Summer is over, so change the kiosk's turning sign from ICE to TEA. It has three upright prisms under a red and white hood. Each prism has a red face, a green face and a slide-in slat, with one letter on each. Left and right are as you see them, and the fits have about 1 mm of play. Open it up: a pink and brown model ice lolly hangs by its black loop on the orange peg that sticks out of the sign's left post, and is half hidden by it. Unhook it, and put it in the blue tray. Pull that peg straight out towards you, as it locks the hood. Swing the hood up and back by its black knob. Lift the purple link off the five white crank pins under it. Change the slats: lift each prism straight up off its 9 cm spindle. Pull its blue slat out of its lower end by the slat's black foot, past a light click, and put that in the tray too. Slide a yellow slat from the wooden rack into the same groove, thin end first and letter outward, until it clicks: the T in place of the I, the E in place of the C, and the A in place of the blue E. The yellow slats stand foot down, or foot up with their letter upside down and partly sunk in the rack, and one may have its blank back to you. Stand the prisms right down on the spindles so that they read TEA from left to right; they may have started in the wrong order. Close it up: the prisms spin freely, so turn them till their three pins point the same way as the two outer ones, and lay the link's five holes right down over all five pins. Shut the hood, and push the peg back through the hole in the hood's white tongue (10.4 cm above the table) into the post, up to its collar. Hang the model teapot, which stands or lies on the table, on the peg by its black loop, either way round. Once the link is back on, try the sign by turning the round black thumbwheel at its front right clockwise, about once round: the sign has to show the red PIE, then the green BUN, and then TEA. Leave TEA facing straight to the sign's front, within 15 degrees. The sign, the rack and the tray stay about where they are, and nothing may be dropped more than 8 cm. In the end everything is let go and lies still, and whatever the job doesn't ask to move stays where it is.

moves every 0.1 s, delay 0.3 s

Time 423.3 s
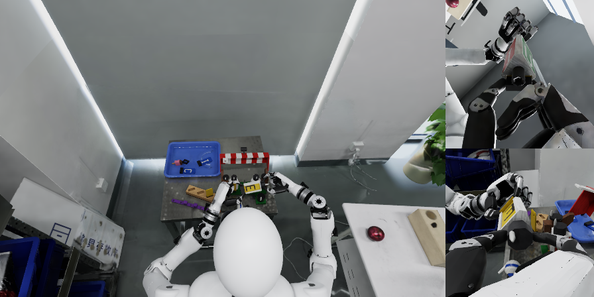C551 R547725382401514495496505600028e603756301 L522727376595468497479432571035e432763295

L491502499
L481503497
R498496505502498495490 L481503497500499501506
R497492510504496490490 L488501497501498501506
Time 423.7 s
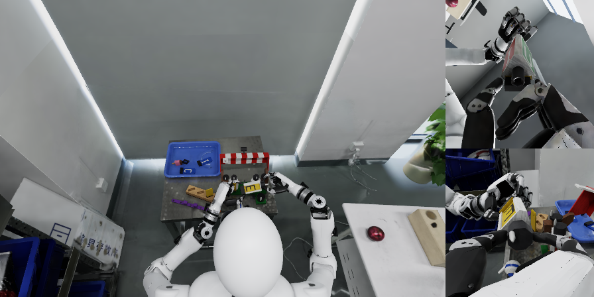C551 R547725382401514495496505600028e603756301 L522727376595468497479432571046e431763295

R496484517509493482490 L494498497506493504505
R493482521513491477490 L497496497510489507500
R492479522516490475490 L499496496514483511500
R490480520516490474490 L498496497517478514500
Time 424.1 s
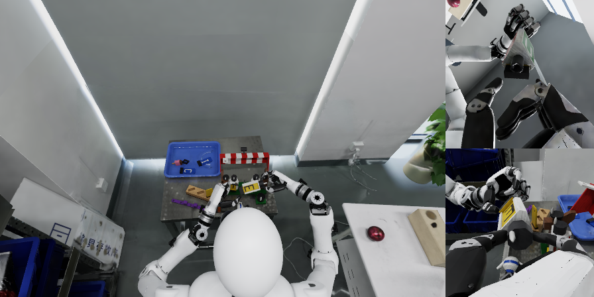C551 R545725384403524490491502600028e605751306 L517727374595469499478430568048e428762292

R488478518516489474490 L497494497519477515500
R487475518517489475490 L496494498519476516500
R487471517517489475490 L496494499520475516500
R486470515516488475490 L496492499520476515500
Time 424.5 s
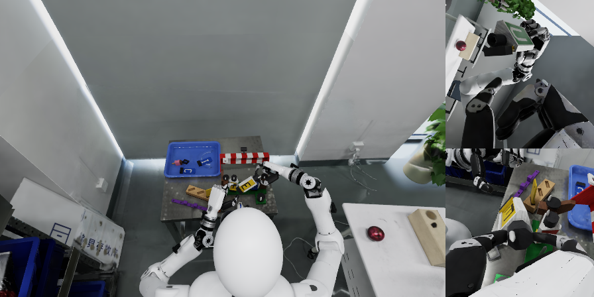C551 R540722391422560484473490596028e608735319 L515725374597486521477413544049e429763291

R486474513515488476490 L496494500516480512500
R485482512514489477490 L496494499513484510500e513506498
R485495512513489478490 L498497500507492505500e510506494
R485505512513489479490 L498501502
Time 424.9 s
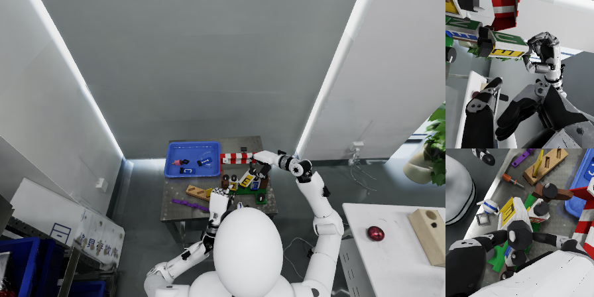C551 R535717396452587488452485586028e604718331 L512722374585497552489401511049e434765292

R488509510511492482490 L499501501
R490509509509494486490
R494503505505496493490
R497499501
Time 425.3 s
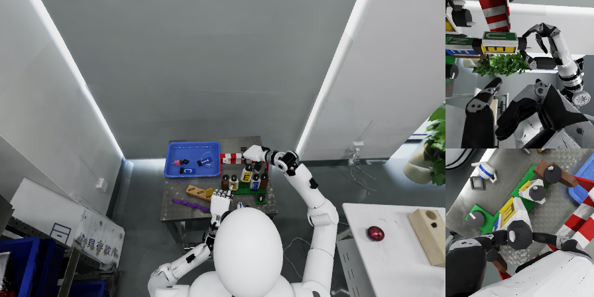C551 R531718401484599501435489575028e597709336 L511721373579497561495400502049e437766291

R499498501
hold
hold
hold
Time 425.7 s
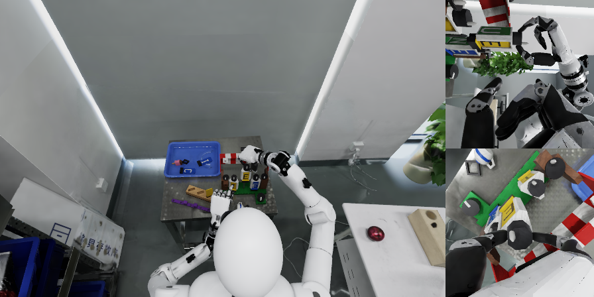C551 R529720403493600506431491572028e595708337 L511721373579497561495400502049e437767291

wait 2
R501504500501500501490
R501509500502499502490
R503518499
R504523498
R503528498
R501532499
R501533499
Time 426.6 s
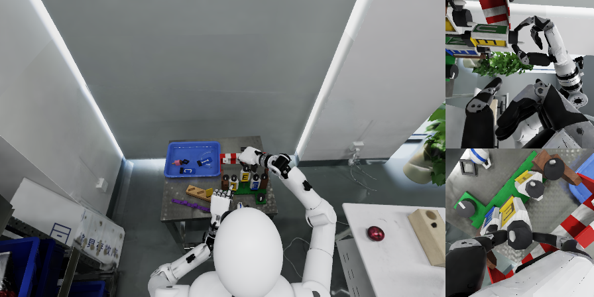C551 R529723403491599508430488570028e596711336 L511721373579497561495400502049e437767291

R501533498
R501529499499503499490
R501525499499504499490
R500516499499507500490
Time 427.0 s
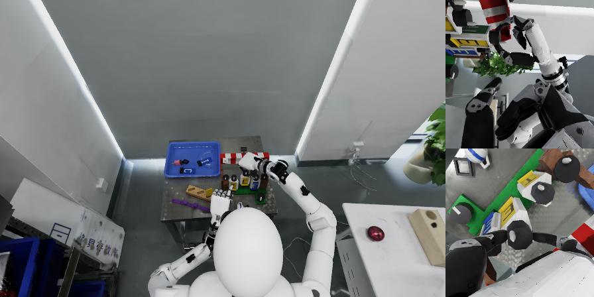C551 R529734403491599509430488570028e598717334 L511721373579497561495400502049e437767291

R500509499499510500490
R499506498499511500490
R499506498499511500490
R499507499500509500490
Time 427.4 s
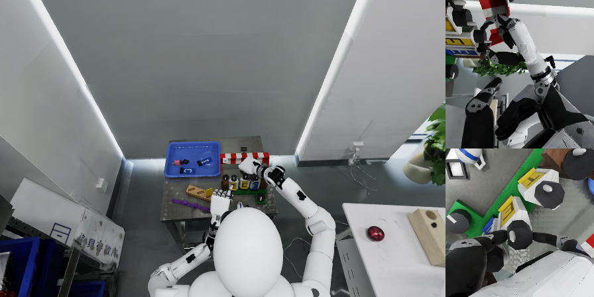C551 R529741403492599509436488576028e598722333 L511721373579497561495400502049e437767291

R498508499500506500490
R499506499499503500525
R499502499499501500525
R499501499500500500519
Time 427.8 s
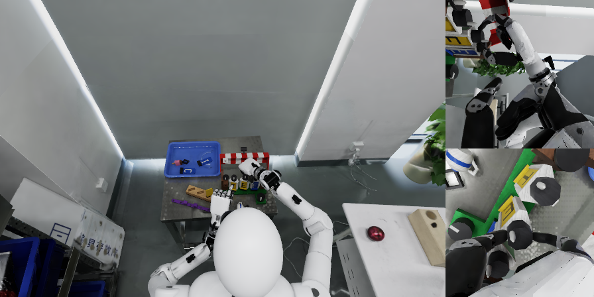C551 R529743403493599510448488584028e596723333 L511721373579497561495400502049e437767291

R500501499500500500505
hold
hold
hold
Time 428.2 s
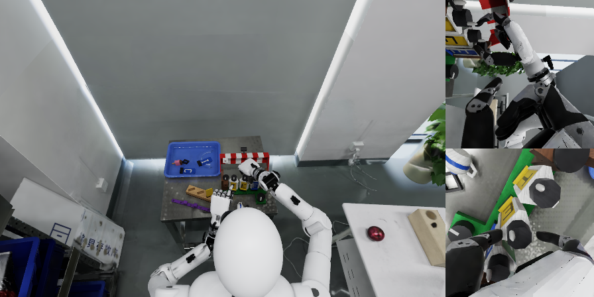C551 R529744403493599510449488585040e596724333 L511721373579497561495400502049e437767291

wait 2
R500489501
R500478502
R502474502
R504479499
R515485494501496499500
R524487491501493498500
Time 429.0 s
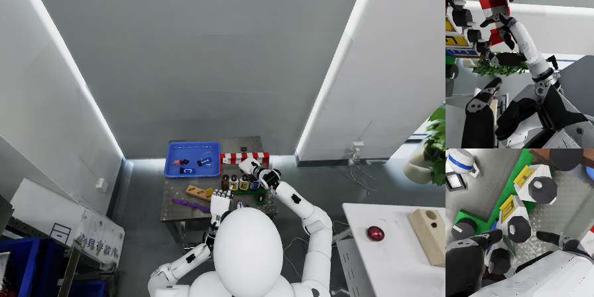C551 R529739403493599509449489585040e596722334 L511721373579497561495400502049e437767291

R530495496501493497500
R529502500500493498500
R524508507500492498500
R519512513502491498500
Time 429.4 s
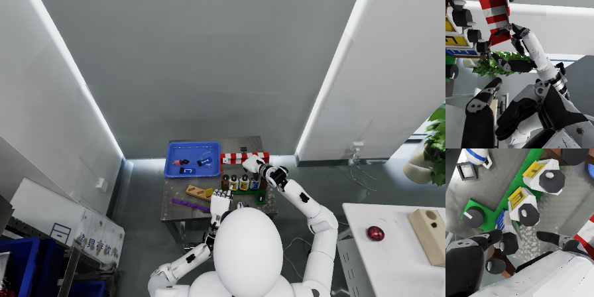C551 R534734400494599510443489581040e601719332 L511721373579497561495400502049e437767291

R510508508501495499500
R505504502
hold
hold
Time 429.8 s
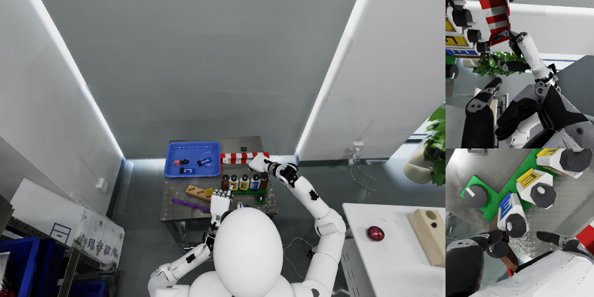C551 R542736403495599511433489574040e606718329 L511721373579497561495400502049e437767291

R501508500
R501516500499501500500
R501521499
R499519499
R499512499500500500493
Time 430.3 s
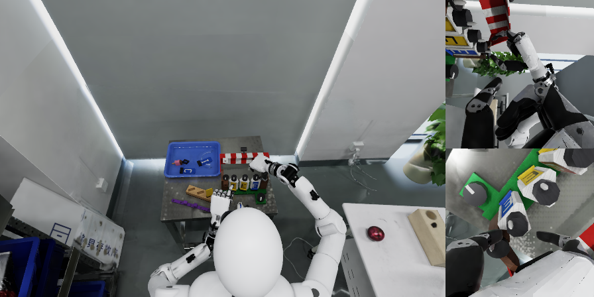C551 R543739404495599511433489574040e606719329 L511721373579497561495400502049e437767291

R500505500500500500493
R500501500500500500460
R500500500500500500462
R500500500500500500478
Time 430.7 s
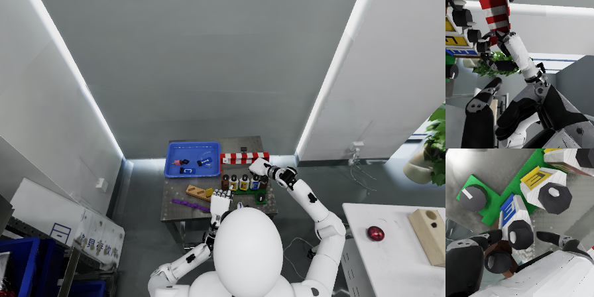C551 R543744403496599510434490574040e607722327 L511721373579497561495400502049e437767291

R500500500500500500478
R500500500500500500478
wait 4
R499488502501502500490
R499476503501504500490
R499466503501503500490
R499462503
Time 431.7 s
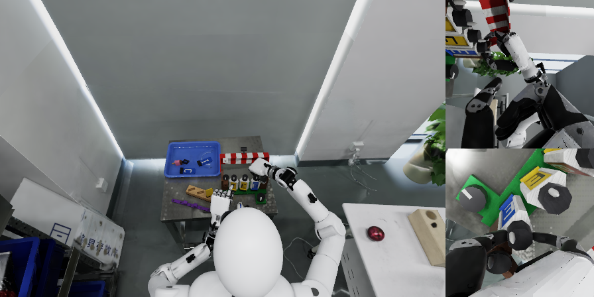C551 R543744403496599510434490574028e607722328 L511721373579497561495400502049e437767291

R499462503
R498461503
R499462502
R499463501
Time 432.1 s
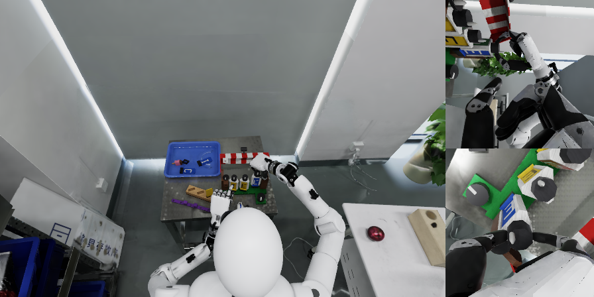C551 R543734404497600509437491577028e605717330 L511721373579497561495400502049e437767291

R502471495502500503490
R504479489501500506490
R509484477499500513490
R511484467498499520490
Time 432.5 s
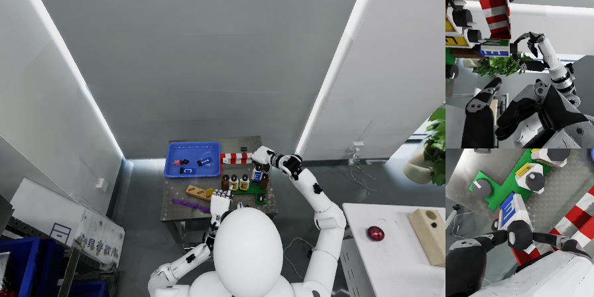C551 R543721404496599510437489577028e605711332 L511721373579497561495400502049e437767291

R511493472497499523490
R509504480496500524490e518534474
R502515495495499528490e507544477
R495524505494498531490
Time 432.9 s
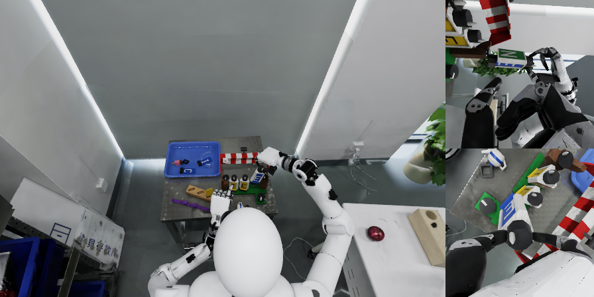C551 R545711394472596509439475575028e611714327 L511721373579497561495400502049e437767291

R494526513494498534490
R494521516495497535490
R494516508495496536490
R493509500496496536490
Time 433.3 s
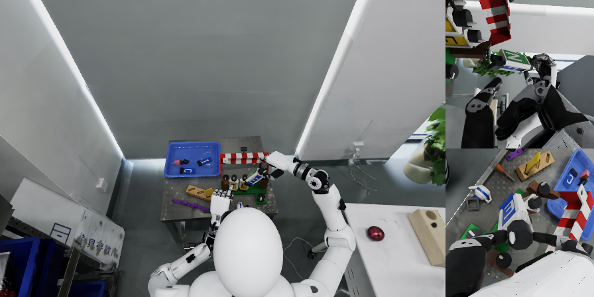C551 R545713393435576504452455575028e614729318 L511721373579497561495400502049e437767291

R490512490497496536490
R486516484497496536490
R486516483497497529490
R489512486498498522490
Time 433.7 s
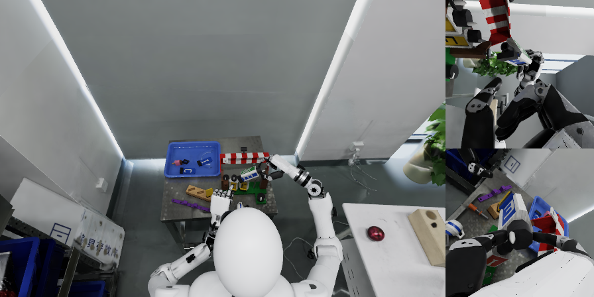C551 R543715395406535497475439575028e606745312 L511721373579497561495400502049e437767291

R495505492500499512490
R498503498499499505490
hold
hold
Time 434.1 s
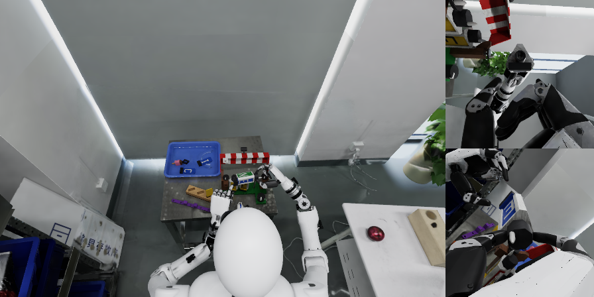C551 R539720389400500493495436577028e597758304 L511721373579497561495400502049e437767291

R500498500
R500498500
R500498500
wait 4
L502499508499500502500
L504498515498499503500
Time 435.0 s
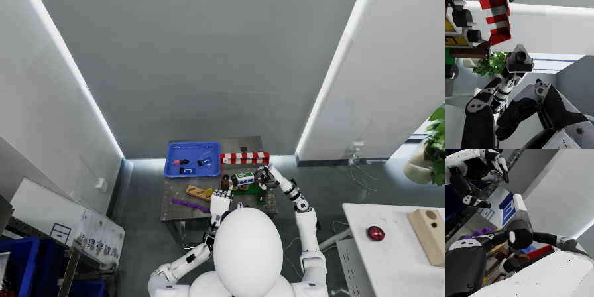C551 R539720389400497493496436577028e595759303 L511721373579497561495400502049e437766291

L505497517
L505498516
L503498510500500500492e510502502
L501498504501500500492e507503498
L500500501500500500460
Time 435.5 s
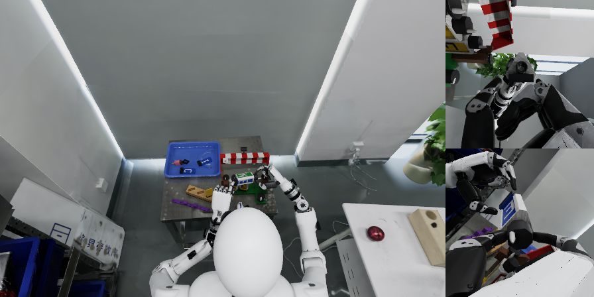C551 R539720389400497493496436577028e595759303 L513721379579501561498400504049e439766294

L500500500500500500460
L500500500500500500471
L500500500500500500470
L500500500500500500470
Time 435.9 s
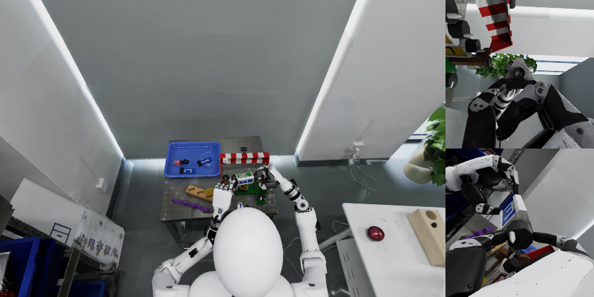C551 R539720389400497492496436577028e595759303 L513720380579500561498400504035e441766295

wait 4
L491500499
L482499497500499500490
L470500496
L463500495
L460500494
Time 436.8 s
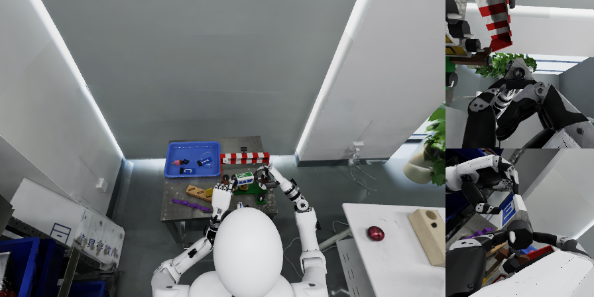C551 R539720389400497492496436577028e595759303 L512720380579500561498400504035e439766294

L461500493
L469500495
L477500497500500502490
L484500502497499503490
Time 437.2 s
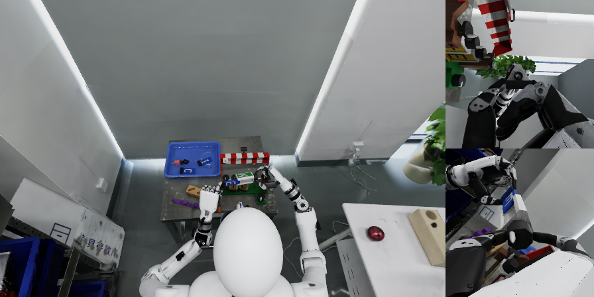C551 R539720389400496492496436577028e595759303 L497720378579500562497400504035e428764288

L487499507494498504490
R498499494496499500490 L485503519487495507490
R496498489491498501490 L480506529481493510490
R495498485481497503490 L478509535477491510490
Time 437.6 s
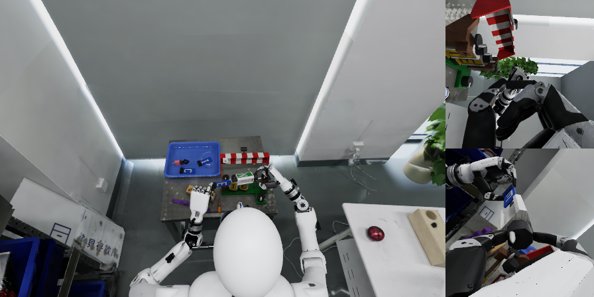C551 R539720389400496492497436577028e595759303 L489720377578504562500400507035e420760285

R495500485472496505490 L478512540475489510490e498484530
R495501485469496506490e505506482 L479515542473489508490e507486537
R495503487468496507490e503505487 L479516544473488506490
R492503487467495508490 L480516546473487504490
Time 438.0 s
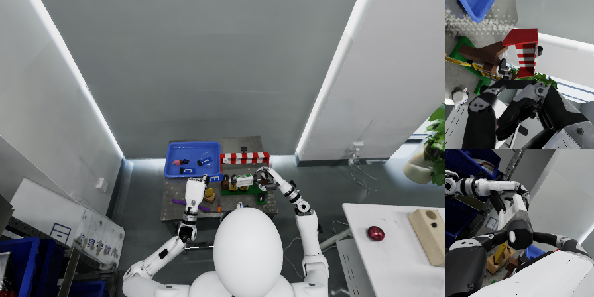C551 R537718385401491490496454589028e597760299 L480726390568535564510408539035e415753292

R493504490467496507490 L481516546472487503490
R494508491467496505490 L485518546471487501490e535477550
R492512492466496505490 L488519546471486499490e545476549
R490510491467495505490 L499525544470486496490
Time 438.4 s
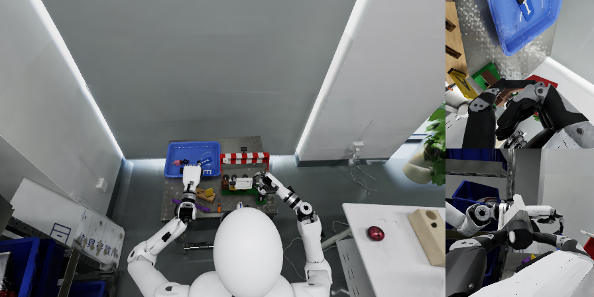C551 R535719381403476492492500600028e599762295 L471737407553566553506435576035e420745309

R488507490468495506490e537475506 L504526543470486495490
R494509492466496504490e546467506 L512524535475489495490
R496510493462497505490e540467508 L514520528479492495490
R497509493465497505490e534469507 L513517518487496496490
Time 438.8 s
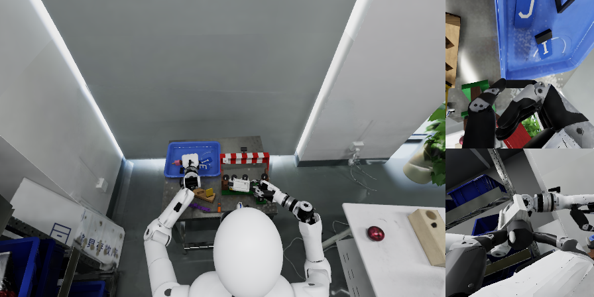C551 R531722377406465499483544588028e600760297 L465749425547583529486475596035e436734328

R498507493469497505490e531470506 L510514511493497497490
R502505498482499501490e524475503 L506516505497499498490
R506501503496502498490 L504515502
R503499502 L501509501500501500524
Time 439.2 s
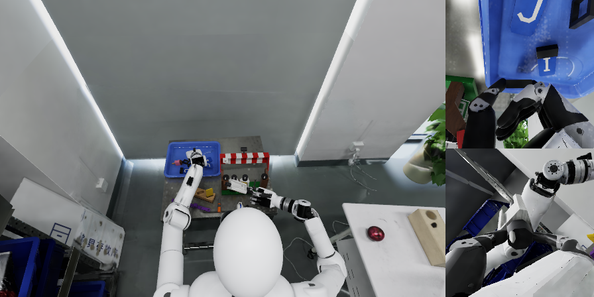C551 R528725373409459509472574562028e611751299 L469759435550586512476501597035e455720339

Re512487500 L501504500500501500524
Re511487500 L501499501500500500519
R504498501 L501499500500500500506
L501499500
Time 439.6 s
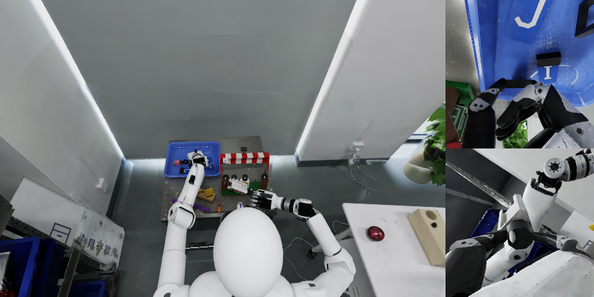C551 R528725373410460513472580554028e617746300 L470764436551585511476502597040e459718340

R497502498
R498502499
hold
hold
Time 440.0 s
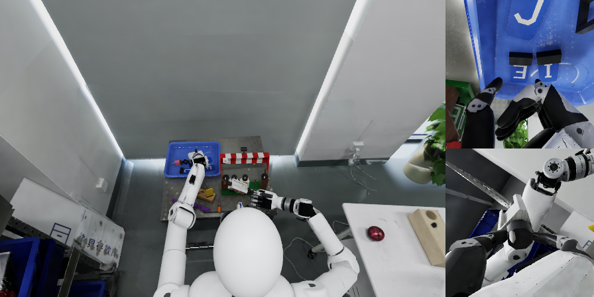C551 R529725373409460514473580554028e619743300 L471764436551585510476502597047e460718340

hold
hold
hold
L499489501
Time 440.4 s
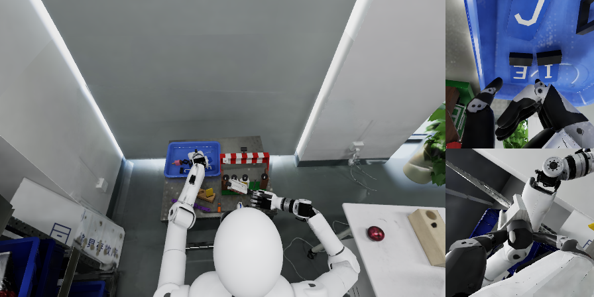C551 R529725373409460514473580554028e619743300 L471764436551585510476502597047e460718340

L500479503502500500500
L499475499503502498478
L498481492503503497478
L495484476502504492489
L496483464502505487500
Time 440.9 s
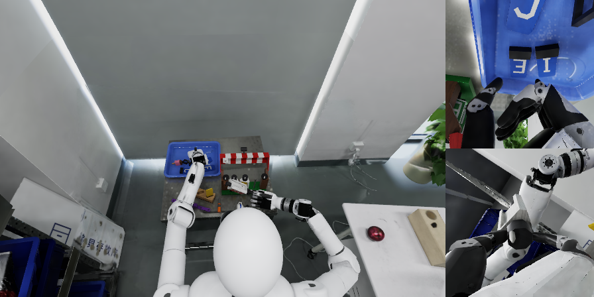C551 R529725373409460514473580554028e619743300 L471759436552585511477501597045e457718339

L495481451503504483500
L499479441503504481500
L503482438503502481500
L505484439503500481500
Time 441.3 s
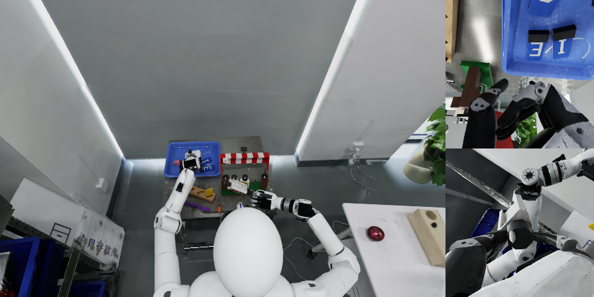C551 R529725373409460514473580554028e619743300 L471750425565576511483500599030e442727334

L509492449502499482500
L510497459501497484500e501535473
L511504469501496485500e514536475
L513508476501496485500
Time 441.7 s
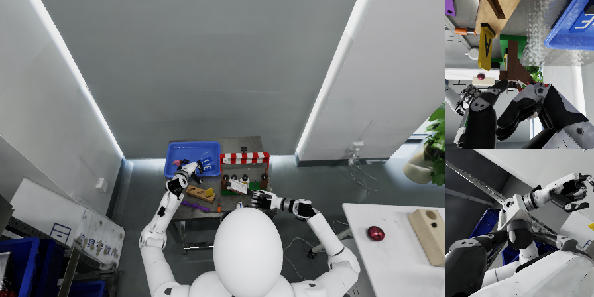C551 R529725373409460514473580554028e619743300 L474742401583554513485500599030e429740321

L511516484501494486500
L511521488502492486500
L509531491503488483500e557547454
L506538494504485482500e573546443
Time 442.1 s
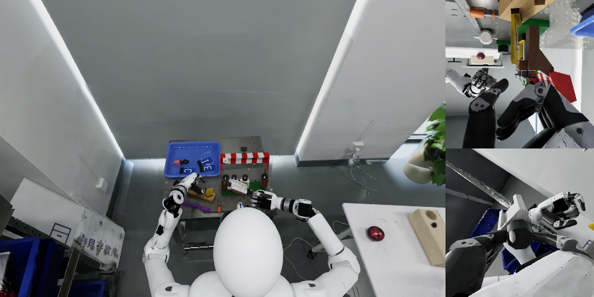C551 R529725373409460514473580554028e619743300 L478743390591535519479500598030e433753310

L502534495504485485500
L497525497505486490500
L496512498503492495500
L500506497500498498500
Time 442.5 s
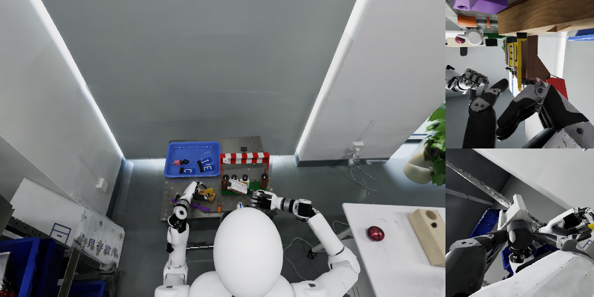C551 R529725373409460514473580554028e619743300 L480754388592514538462499593030e452769294

hold
hold
hold
L502506501501500499500
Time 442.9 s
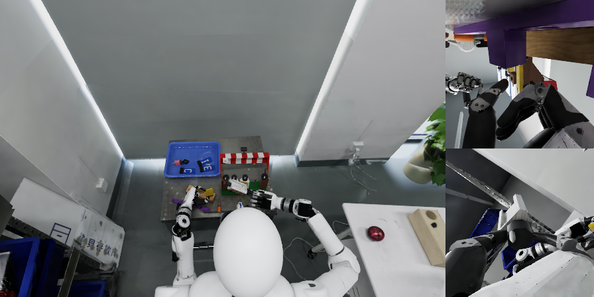C551 R529725373409460514473580554028e619743300 L480759387588507547453498588030e462772285

L504513502
L505519501
L504517501e494502491
L502511501500500499492e487502494
L500506500500500500492
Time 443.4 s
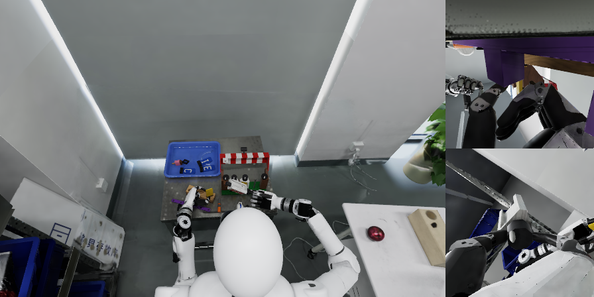C551 R529725373409460514473580554028e619743300 L481762388588506547453497588030e463773283

L500502500499500500477
L501501500499500500481
hold
hold
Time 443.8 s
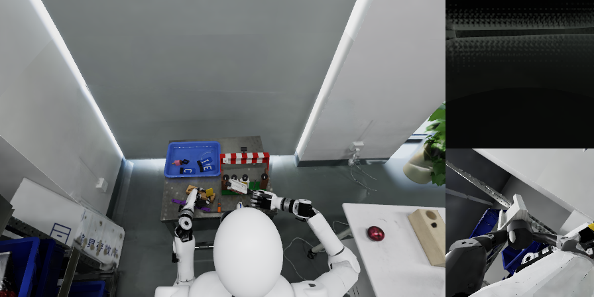C551 R529725373409460514473580554028e619743300 L481765388588504547453498588013e462773281

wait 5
L501487500
L502474500501501500500
L504467499506501505500
L503471497508499510500
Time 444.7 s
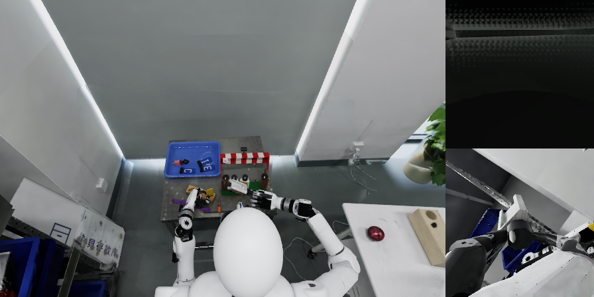C551 R529725373409460514473580554028e619743300 L482765388588505547453499588004e461773281

L504471494512497517500
L503467494516495523500
L505467493518494526500
L506469494519493527500e507502495
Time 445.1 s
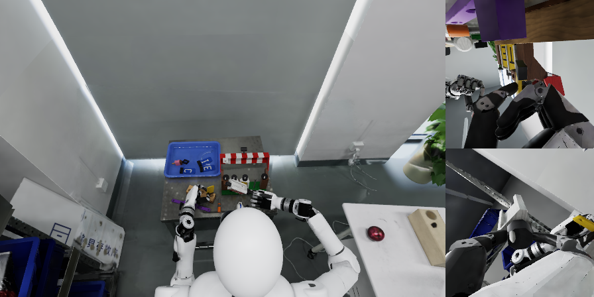C551 R529725373409460514473580554028e619743300 L482754387587511549453487587004e458772285

L506469494519493527500e514503492
L506471493518493526500
L501467494519492526500
L498465495519492527500
